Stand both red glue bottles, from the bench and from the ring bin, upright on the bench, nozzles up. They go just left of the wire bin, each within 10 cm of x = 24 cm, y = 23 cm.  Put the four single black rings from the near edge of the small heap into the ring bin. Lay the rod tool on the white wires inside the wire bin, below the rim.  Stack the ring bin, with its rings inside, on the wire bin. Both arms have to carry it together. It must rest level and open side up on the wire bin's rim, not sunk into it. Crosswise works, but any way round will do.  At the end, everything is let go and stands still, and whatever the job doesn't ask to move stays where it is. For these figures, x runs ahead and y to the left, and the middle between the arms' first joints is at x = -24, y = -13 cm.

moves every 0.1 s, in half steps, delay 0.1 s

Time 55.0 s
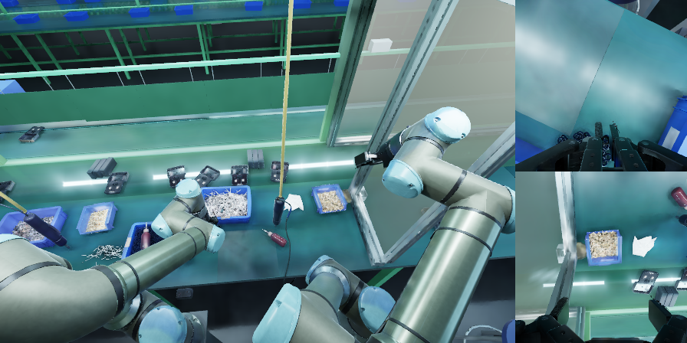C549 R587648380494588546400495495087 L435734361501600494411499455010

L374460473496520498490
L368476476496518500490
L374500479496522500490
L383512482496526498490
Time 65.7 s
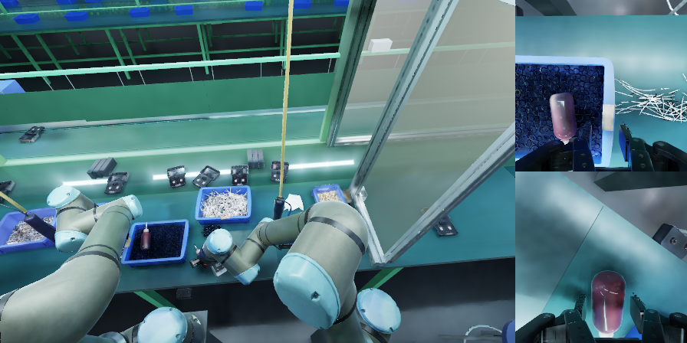C549 R434746340462591515422478441052 L356721355508599507401508494034

R510446497502504500500
R512450497506510501500
R498448502514524502483
R483446504520534502483
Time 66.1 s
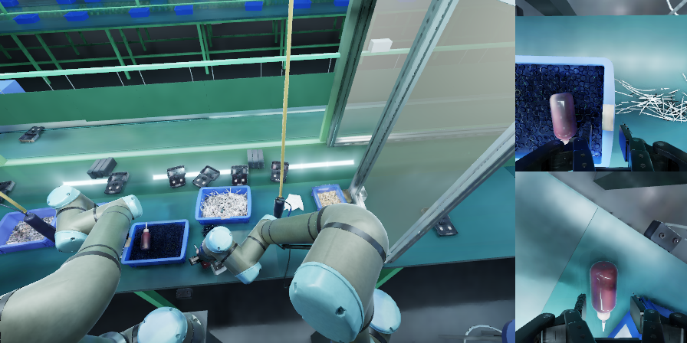C549 R436737340463591519420479444051 L356721355508599507401508494034

R447436518526544503485
R426428525530548504500
R414440532528548503500
R418458532526546503500
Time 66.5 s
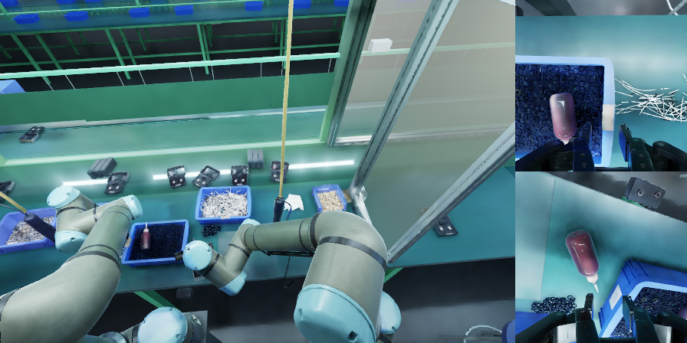C549 R426725344470585544407485465035 L356721355508599507401508494034

R440488533522540503500
R460508527520534502500
R485522520516526502500
R490522515514522502500
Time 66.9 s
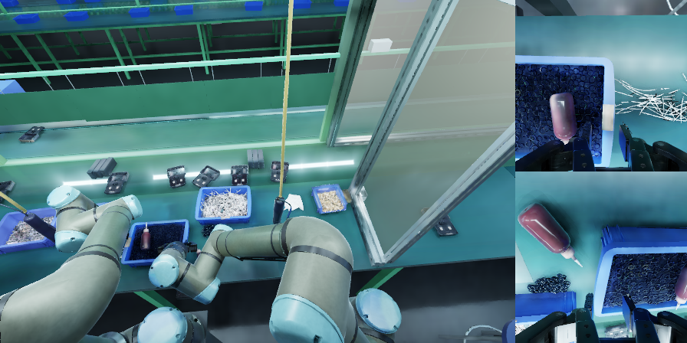C549 R416723349481577561402486487035 L356721355508599507401508494034

R499514508508512499500
R500508504
hold
hold
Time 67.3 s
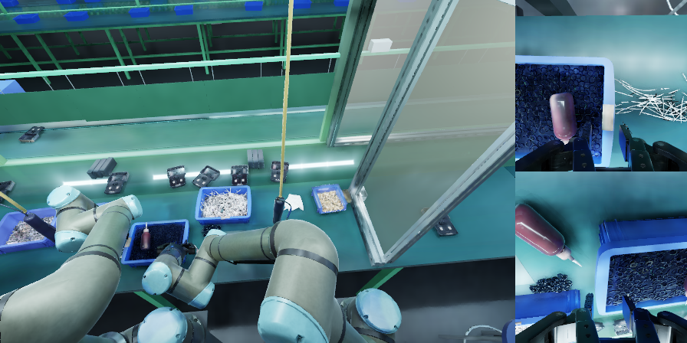C549 R415725351486573566401486494035 L356721355508599507401508494034

hold
R498516516 L500522502
R494532530 L500542504
R495548546 L499564506
R494552548 L499566506
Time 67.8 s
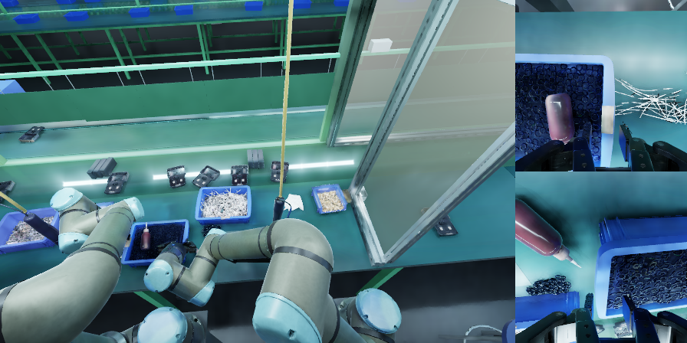C549 R414729354486573566401487494035 L356725356508599508401508494034

R497544540 L500556504
R499530528 L500538502
R500520518 L500526500
R500518518 L500526500
